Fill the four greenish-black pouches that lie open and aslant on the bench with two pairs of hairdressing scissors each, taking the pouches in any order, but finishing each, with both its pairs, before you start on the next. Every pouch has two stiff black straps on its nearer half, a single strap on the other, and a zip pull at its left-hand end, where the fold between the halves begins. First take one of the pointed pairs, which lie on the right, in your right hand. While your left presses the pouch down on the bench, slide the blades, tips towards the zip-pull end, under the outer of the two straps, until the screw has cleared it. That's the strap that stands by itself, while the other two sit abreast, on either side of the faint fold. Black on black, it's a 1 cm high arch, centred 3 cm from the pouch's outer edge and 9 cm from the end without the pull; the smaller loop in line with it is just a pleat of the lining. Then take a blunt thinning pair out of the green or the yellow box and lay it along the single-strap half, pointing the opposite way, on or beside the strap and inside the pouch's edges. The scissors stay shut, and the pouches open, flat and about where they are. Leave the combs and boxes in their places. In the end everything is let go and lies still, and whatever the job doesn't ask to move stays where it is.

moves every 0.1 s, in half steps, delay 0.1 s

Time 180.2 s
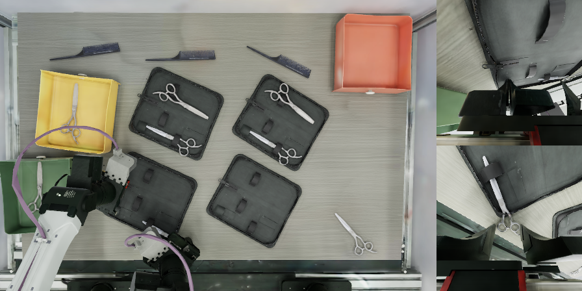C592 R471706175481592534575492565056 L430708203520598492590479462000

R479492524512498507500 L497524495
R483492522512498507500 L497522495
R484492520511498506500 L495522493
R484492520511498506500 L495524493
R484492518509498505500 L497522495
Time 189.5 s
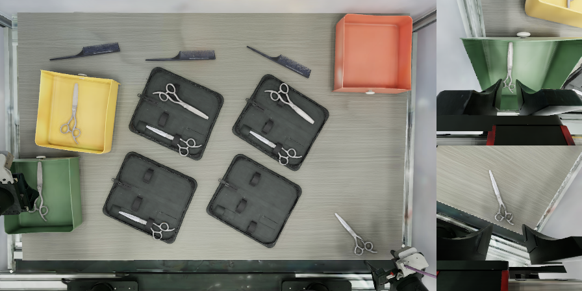C592 R611695171479582553592497540069 L374698213500594534600498505033

R459506516514498518500
R450502515513500523500
R446502511510500526500
R443502511509500527500
R445502508507500526500
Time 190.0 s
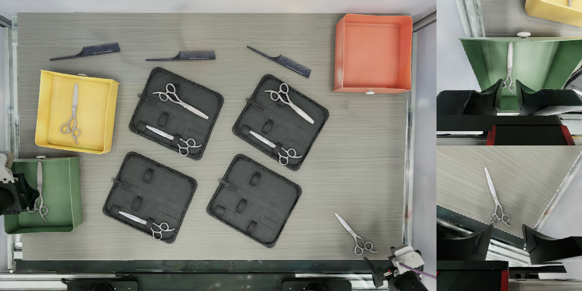C592 R612696173481581555591494541069 L374698213500594534600498505033

R454500507506500522500
R466496504505500517500
R479496504503500510500
R489498501
R496500499
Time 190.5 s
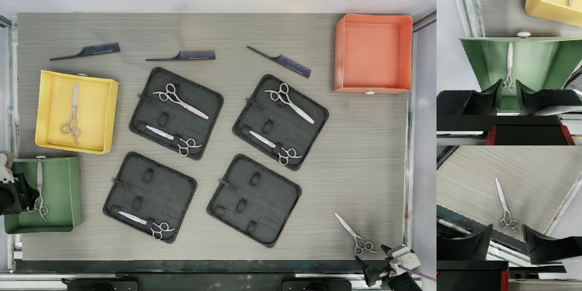C592 R606696174473577558591502541069 L374698213500594534600498505033

hold
R504500498
R504500498
R503500500
R504500498
R504500498
R504500498
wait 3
R504500498
hold
hold
L502520497
L505540497500502500500
L505550497
L504552498
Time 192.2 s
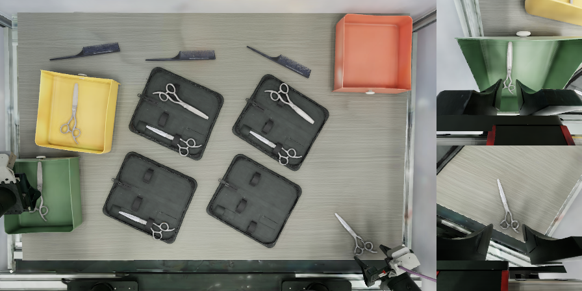C592 R605696173472577558591502541069 L376701212501595532600497504033

L499542504
L495534509506502502500
L495524509506502502500
L497516508506502502500
L496510505
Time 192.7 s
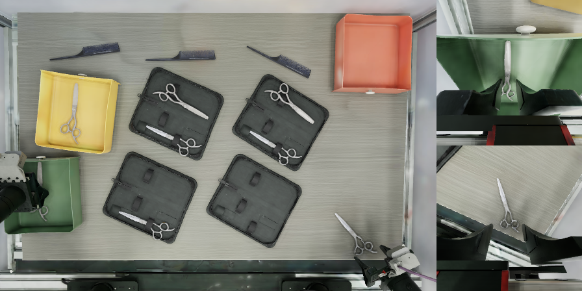C592 R606696173473577558591502541069 L376707212501595532600497504033

L498508503
L499506502
L499506502
L498504499
hold
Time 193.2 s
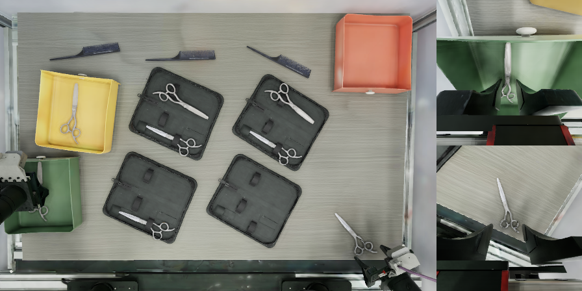C592 R606696173473577558591502541069 L376708213501594533600497504033

hold
hold
L497502500502500501466
L497502500502500501466
L501502498500500500478
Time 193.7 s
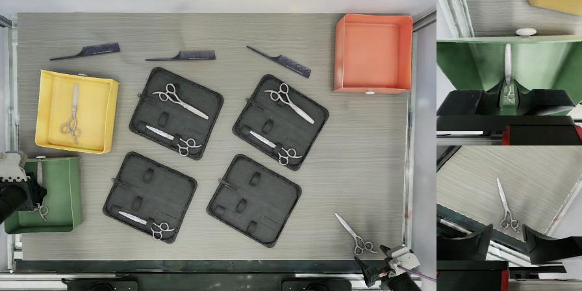C592 R606696173473577558591502541069 L376708213501594534600498503012

L500502497499500502489
L500502497499500502489
L500502497499500502489
hold
L498502496
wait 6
L499474494
L499446494
L501418493
L497388495
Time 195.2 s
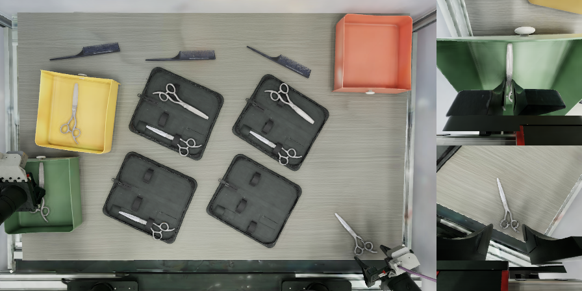C592 R606696173473577558591502541069 L377707211503595532600496503012

L491362505
L492352504
L531362496500520500490
L567372489496544499490
L615412486491574498490
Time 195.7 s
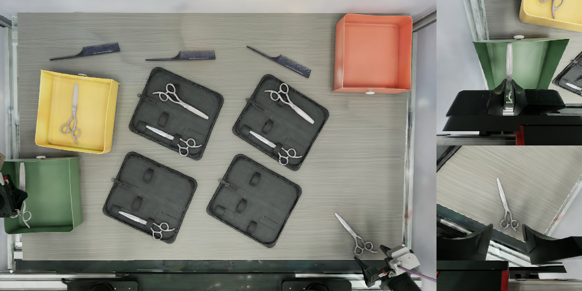C592 R606696173473577558591502541069 L376685214502594535600499497012

L649446487491598498490
L661474486493610499490
L659486485493614499490
L653494483494616501490
L652496484494616501490
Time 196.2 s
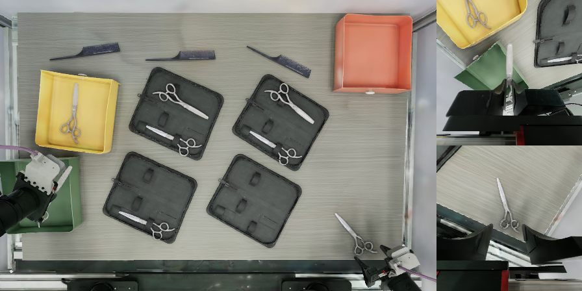C592 R606696173473577558591502541069 L404681216522595523577498436012

L649498485496616502490
L649502485495616503490
L645504487495614503490
L643504493495614503490
L640508500498608503490
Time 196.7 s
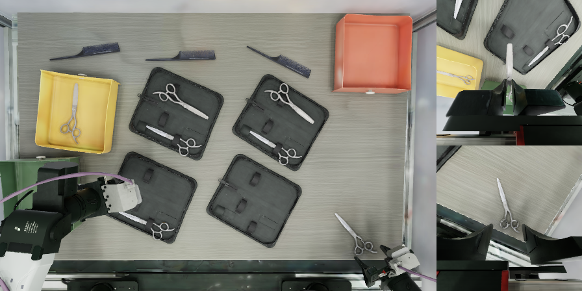C592 R606696173473577558591502541069 L433684216529596501513497401012

L638516502499604502490
L618544498499578502490
L595564496499556502490
L563568501499530502490
L543566503502514501490
